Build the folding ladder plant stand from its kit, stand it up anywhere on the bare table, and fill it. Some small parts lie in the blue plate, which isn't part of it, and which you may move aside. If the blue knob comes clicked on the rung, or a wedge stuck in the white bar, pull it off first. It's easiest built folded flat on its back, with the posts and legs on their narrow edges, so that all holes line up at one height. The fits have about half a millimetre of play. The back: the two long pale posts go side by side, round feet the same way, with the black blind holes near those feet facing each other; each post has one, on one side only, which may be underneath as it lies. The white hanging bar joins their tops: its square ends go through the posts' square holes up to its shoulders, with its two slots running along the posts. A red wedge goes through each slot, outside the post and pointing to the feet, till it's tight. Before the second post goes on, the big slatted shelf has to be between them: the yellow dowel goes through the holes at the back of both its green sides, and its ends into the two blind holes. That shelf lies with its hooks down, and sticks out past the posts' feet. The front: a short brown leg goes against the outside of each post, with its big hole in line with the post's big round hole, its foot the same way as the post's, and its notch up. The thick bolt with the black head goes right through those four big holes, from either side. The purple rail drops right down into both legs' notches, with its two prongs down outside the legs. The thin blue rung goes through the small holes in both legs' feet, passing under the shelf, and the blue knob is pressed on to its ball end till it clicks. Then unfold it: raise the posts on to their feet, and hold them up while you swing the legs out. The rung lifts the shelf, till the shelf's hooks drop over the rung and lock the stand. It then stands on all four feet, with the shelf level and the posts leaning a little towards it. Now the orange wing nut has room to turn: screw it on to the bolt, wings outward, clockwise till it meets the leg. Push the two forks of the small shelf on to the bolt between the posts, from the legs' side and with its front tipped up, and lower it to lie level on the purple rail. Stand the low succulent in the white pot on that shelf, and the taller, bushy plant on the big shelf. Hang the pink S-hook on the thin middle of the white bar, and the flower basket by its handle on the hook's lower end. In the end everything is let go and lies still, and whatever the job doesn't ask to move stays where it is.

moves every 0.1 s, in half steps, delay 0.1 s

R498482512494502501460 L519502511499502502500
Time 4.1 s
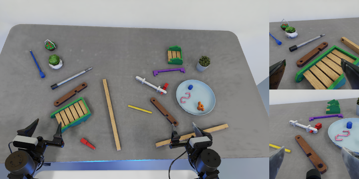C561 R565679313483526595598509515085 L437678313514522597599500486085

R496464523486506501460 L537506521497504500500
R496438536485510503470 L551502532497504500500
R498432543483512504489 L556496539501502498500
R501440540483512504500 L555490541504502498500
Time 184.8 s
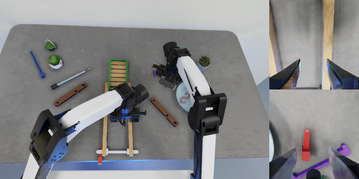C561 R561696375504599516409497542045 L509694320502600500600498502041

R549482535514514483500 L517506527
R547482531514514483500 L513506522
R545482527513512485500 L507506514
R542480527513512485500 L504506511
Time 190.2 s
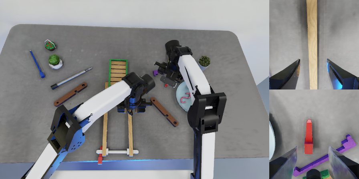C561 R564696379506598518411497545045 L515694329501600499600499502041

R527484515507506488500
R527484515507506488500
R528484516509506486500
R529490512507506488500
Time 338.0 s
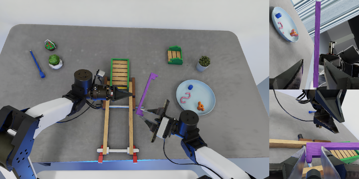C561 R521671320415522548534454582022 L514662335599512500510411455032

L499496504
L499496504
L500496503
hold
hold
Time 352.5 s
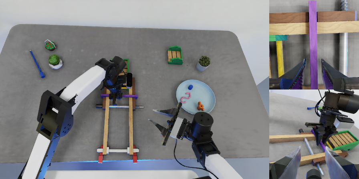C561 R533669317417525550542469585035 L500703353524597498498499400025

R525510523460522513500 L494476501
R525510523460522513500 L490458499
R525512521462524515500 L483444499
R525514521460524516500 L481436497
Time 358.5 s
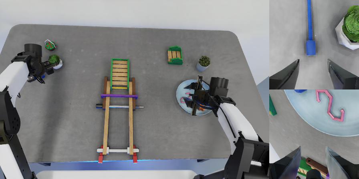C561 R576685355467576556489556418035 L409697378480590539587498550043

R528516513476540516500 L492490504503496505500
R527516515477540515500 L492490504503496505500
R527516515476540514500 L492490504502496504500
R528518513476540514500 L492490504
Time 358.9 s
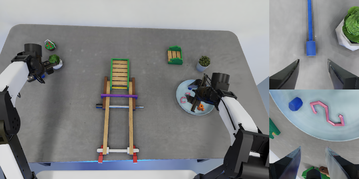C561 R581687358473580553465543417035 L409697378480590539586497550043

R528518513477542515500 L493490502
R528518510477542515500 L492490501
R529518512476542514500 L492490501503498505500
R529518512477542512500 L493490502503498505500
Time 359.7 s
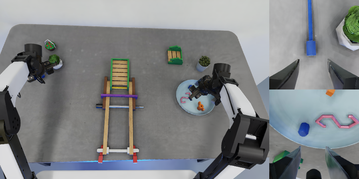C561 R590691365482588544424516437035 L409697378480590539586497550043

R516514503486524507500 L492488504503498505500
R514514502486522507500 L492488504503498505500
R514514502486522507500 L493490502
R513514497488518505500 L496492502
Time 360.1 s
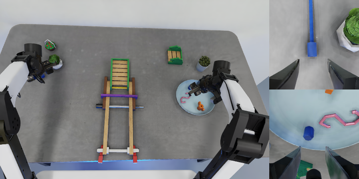C561 R593692367484590541415509448035 L408696378478589540586498551043

R513514497489518504500 L499496502
R511514499489516504500
R508512496490512502500
R505510494493506502500
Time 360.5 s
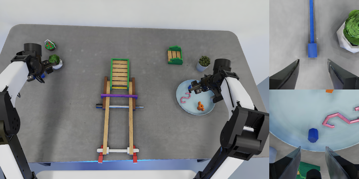C561 R595692368486591539410505456035 L408696378478589540586499551043

R504510493494504501500
R504510493
R502510494
R504510493
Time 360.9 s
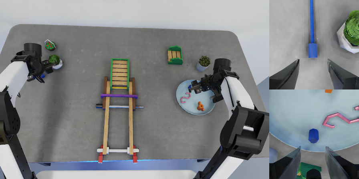C561 R595693368486591538410504457035 L408696378478589540586499551043

R504510493
R504510493
R502510494
R502510494
R502508494
R502506494
R502506494
R501506496
R501508496
R501506496
R501506496
R501506496
R501506496
R501506496
R501506496
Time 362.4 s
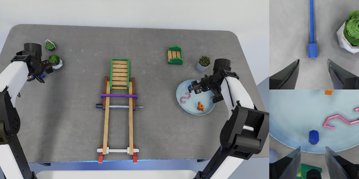C561 R595693368486592538410504458035 L408696378478589540586499551043

R500504497
hold
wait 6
R499508502500506500500 L496514505
R498514506500514503500 L493528512
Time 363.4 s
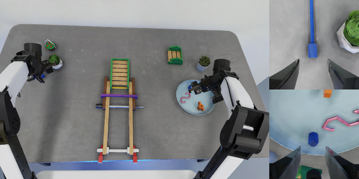C561 R595694367487592537409503458035 L408696378478589540586499551043

R497518510500520503500 L487542518
R495520512500522503500 L485546518
R497520510502524501500 L487536518
R495520512503524503500 L492528516
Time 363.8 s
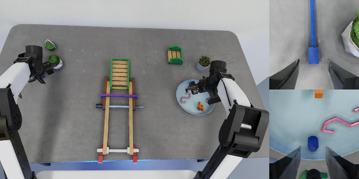C561 R594698368490592537405502469035 L406702381477589539586500551043

R497524516503520503500 L494524513
R497530519502512501500 L494522513
R499530517502506501500 L496516507501500498494
R498524514 L499508504500500497494
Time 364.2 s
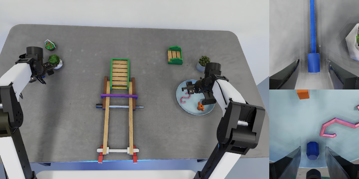C561 R594703369493592538402501479035 L405706383477589540586500551042

R498510512 L500506503500500497460
R499504507 L500506500500500497461
L501508498498500499476
L501508498498500499483
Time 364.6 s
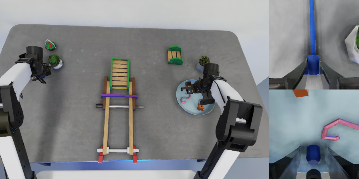C561 R594705371493592539402501480035 L405706383477589540586499551017

L500510497498500499483
L500510497498500499483
L500492497
L500476497
L500460497
L500452500
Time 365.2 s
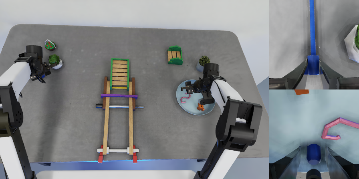C561 R594705371493592540402501480035 L405703383477589539586500551017

L500470500
R498500499500500500495 L500490497
R498500499500500500495
hold
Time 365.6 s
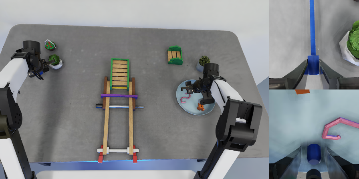C561 R594705371493592540402502480032 L405698383477589540586500551017

hold
hold
hold
R498500499499500502469
R498500499499500502470
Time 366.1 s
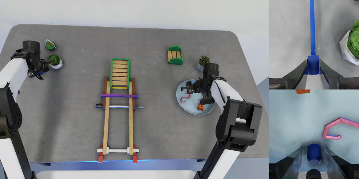C561 R594705371493591540402502480025 L405698383477589539586499551017

R498500499499500502481
R498500499499500502481
R498500499499500502482
R498486499
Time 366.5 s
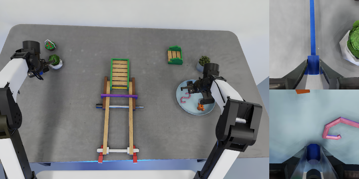C561 R594705371493592540402501480019 L405698383477589539586499551017

R498474499
R502470501
R503466505
R502468507
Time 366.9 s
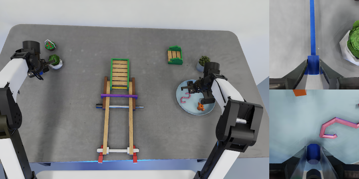C561 R593704370492593537402500480019 L405698383477589540586499551017

R503470505
R503470505
R502470507
R502468507
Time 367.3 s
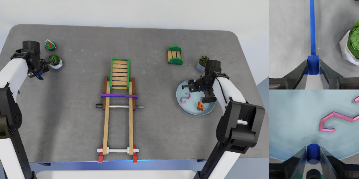C561 R593700370492593537402500480019 L405698383477589540586499551017

R502476507
R502482507
R502486507
R502486507
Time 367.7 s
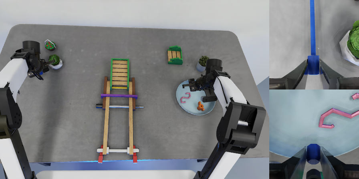C561 R593699370492593537402500480019 L405698383477589540586499551017

R502486507
R502486507
R502486507
R502486507
R503488505
R503492505
R502496504
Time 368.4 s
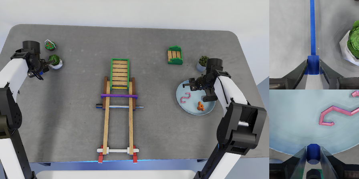C561 R593697371492592538402500480019 L405698383477589540586499551017

R503498503
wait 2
R497496503503492497490 L504488501500508500490
R493494505504484495490 L507472501502514501490
R485490508504470495490 L514450499503526503490
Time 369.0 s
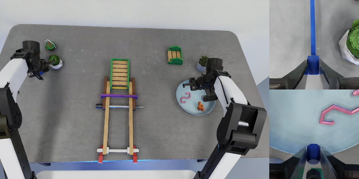C561 R593697371492592539402501478019 L405697383478589540587499549017

R478486510505462494490 L517432498503534503490
R475486508504456493490 L521430497503542503490
R472494505502454491490 L522436495502544504490
R475494505504454493490 L522444495502544504490
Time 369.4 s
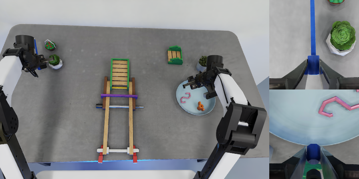C561 R590693374487591540410506457019 L408686383486588546595499530017

R475496505504454493490 L524448496502546504490
R475496505504454493490 L522456495502546504490
R472496505504452493490 L524462496502546504490
R473498504506454492490 L525472495503546503490
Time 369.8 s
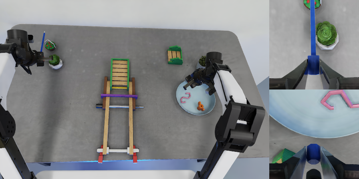C561 R585691376480590538425511434019 L411677382497587550600501503017

R476498504508454494490 L527480496503546503490
R475498505508454494490 L527484496503546503490
R475498505509454492490 L527488496503546503490
R473500504509454492490 L527492496502546501490
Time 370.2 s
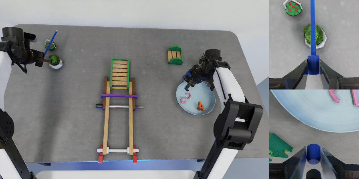C561 R580689377472589537446518417020 L415674381509586551597504476017

R475500505511454493490 L527498496502546501490
R475500505511454493490 L528500495502546501490
R475500505511454493490 L528500495503546503490
R475502502514454493490 L528500495504546501490
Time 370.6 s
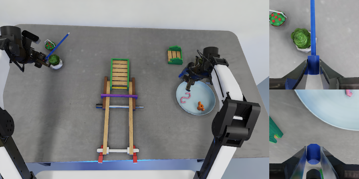C561 R575687379466587535471525408020 L418673381521585548587506451017

R475504502515456494490 L528500495503546500490
R476504504517456496490 L528502495503546500490
R476504506517456496490 L528506492502546501490
R475504505517456496490 L529510490500548500490
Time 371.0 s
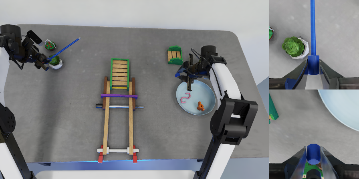C561 R570686379459585533497535406020 L422674381531585543571509430018

R475504505517456496490 L529514490500548500490
R473504504518456494490 L530522489501546498490
R476506504519456495490 L530528489501546498490
R476506504521456497490 L532536490501546498490
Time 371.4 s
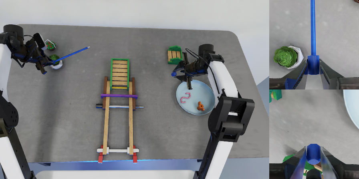C561 R565686380452583530522544413020 L425677380539585534549512414018

R476506504521458497490 L533542491501548498490
R476504504521458497490 L533550491501546498490
R476504504520462498490 L530550489500542497490
R485506503516472500490 L525536489501532496490
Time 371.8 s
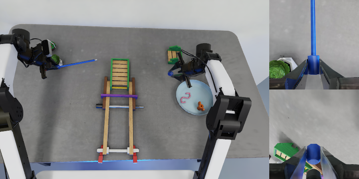C561 R560685380446580528543554427020 L428686380545586524524514404018

R487506503514476499490 L522528492501524496490
R489506504514478499490 L521522494501520496490
R487506503511480499490 L519524493498518496490
R489506504508484499490 L519520493497516495490
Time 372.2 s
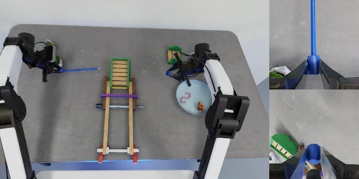C561 R558685380443578526552559439020 L430692380547586518509516402018

R490506502508486499490 L516514493497514495490
R493506502506490499490 L516508490498510493490
R490506502508486499490 L516508490498508493490
R487506503513480500490 L516510493497508495490
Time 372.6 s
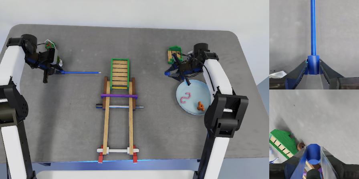C561 R556685380441577525557561445020 L431695380548586515502516401018

R485504503516476500490 L516512493497510495490
R487504503513480500490 L515512492497508495490
R493506502507488501490 L513506490495506493490
R497506503503494500490 L512502492497502495490
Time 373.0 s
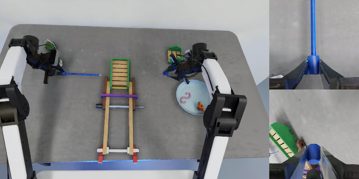C561 R554685380439575524562565456020 L431697380549586514498517402018

R499506502 L512500492495502493490
R499506502 L512498492495502493490
R499506502 L511496493497500495490
R499506502 L512500492495500493490
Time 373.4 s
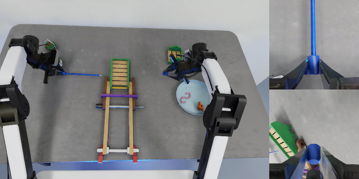C561 R554685380438575524563565457020 L431697380549586514497517402018

R500506503 L512500492495500493490
R500506503 L511498493497500495490
R499506502 L511498493497500495490
R499506502 L511498493497500495490
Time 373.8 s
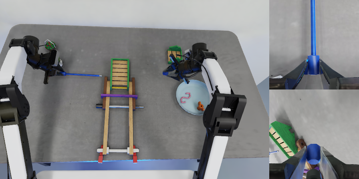C561 R554685380438575524563565457020 L431697380549586514497517402018

R499506502 L512496492497500495490
R500506503 L512496492495500493490
R500506503 L511496493497500495490
R500506503 L511496493497500495490
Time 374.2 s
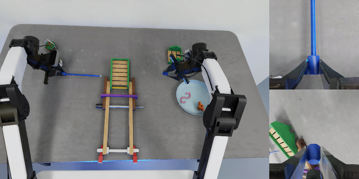C561 R554685380438575524563565457020 L431697380549586514497517402018

R500506503 L511498493495500493490
R500506503 L511496493495500493490
R490506502510486501490 L511496493495500493490
R482506503520472501490 L511500491495500493490
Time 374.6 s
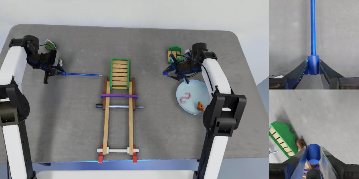C561 R554685380438575524563565458020 L431697380549586514497518402018

R476506504527464502490 L511500491495500493490
R473504504529460503490 L512500492495500493490
R475504505530460502490 L511496493497500495490
R475504502530460502490 L511496493497500495490
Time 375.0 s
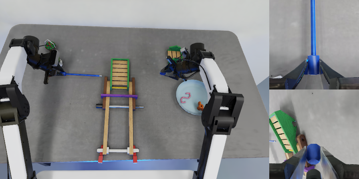C561 R550685380433571521569570481020 L431697380549586513497517402018

R476504501531462503490 L511496493497500495490
R476504501532462506490 L511496493497500495490
R475506502533464504490 L511496493497500495490
R475508502533464504490 L509498492497500495490
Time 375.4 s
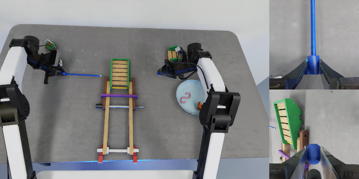C561 R546685380428567518569572509020 L432697380549586513497517401018

R475506502535464505490 L507498495
R476506501535464505490 L503498497
R476506501535466505490
R475506502535466508490
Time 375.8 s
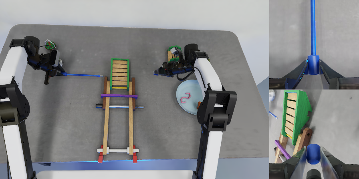C561 R542686379423562515563569537020 L433697379550586513497516401018

R475508502535466508490
R476510501538466508490
R476510498538468508490
R477512499538468511490
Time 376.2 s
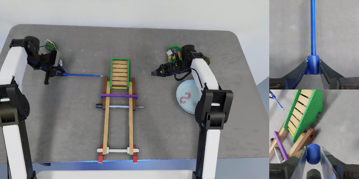C561 R538687379418557512551560561020 L433697379551585512497516401018

R477514499538470511490
R477514499536470510490
R476512501539470509490
R476514498538470511490
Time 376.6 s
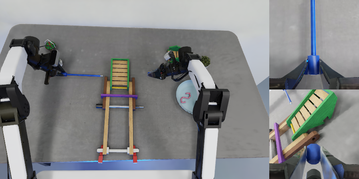C561 R535689378414551509536547581020 L433697379551585512497516401018

R477516496539472512490
R478518498539474512490
R477520499541474513490
R478522498541474513490
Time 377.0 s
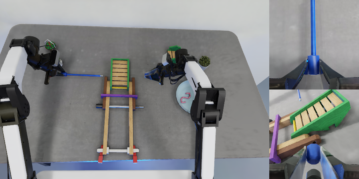C561 R532692377411544505519528594020 L433697379551585512497516401018

R478520498541474513490
R480518496538476514490
R483526496529480512490
R488530498521486510490
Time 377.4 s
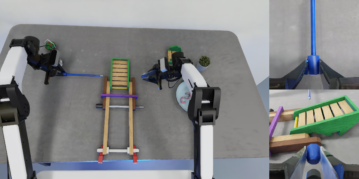C561 R529696377408538502504506600020 L433697379551585512497516401018

R491530498515490507490
R493520499510494506490
R496516499506496505490
R496518499
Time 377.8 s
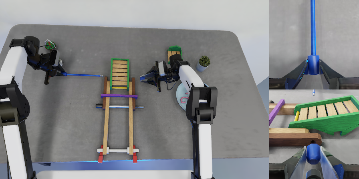C561 R528700377407536500499496600020 L433697379551585512497516401018

R497522497
R497522497
R497522497
R497516497
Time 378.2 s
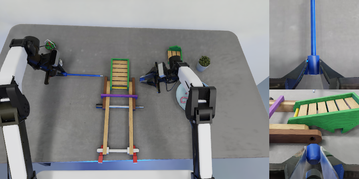C561 R528703377407536500498496600020 L433697379551585512497516401018

R498510496
R498506496
R497506497
R497504497
